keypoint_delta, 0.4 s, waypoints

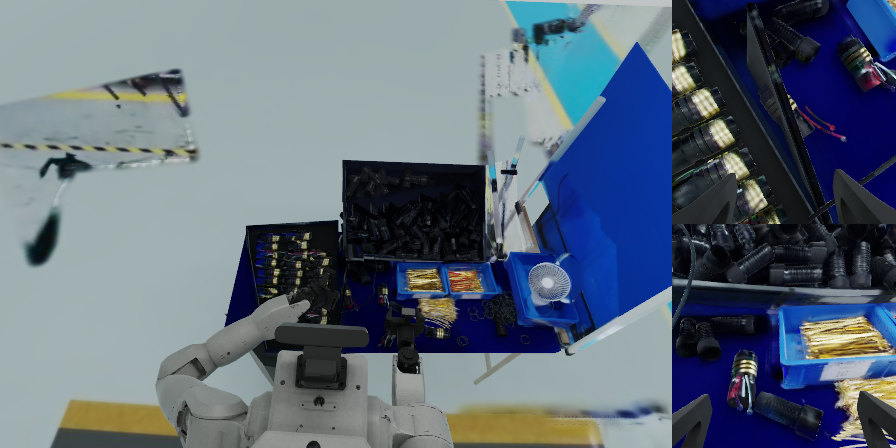R 254 1323 525, 8 33 94, 100 -2 -8, 89. L -10 1319 586, 43 78 45, 84 -15 -52, 57. Camera 1488, 1 83 56, 100 -1 0

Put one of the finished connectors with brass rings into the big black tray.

R500500500504500500496500500 L562532553475529472457529458
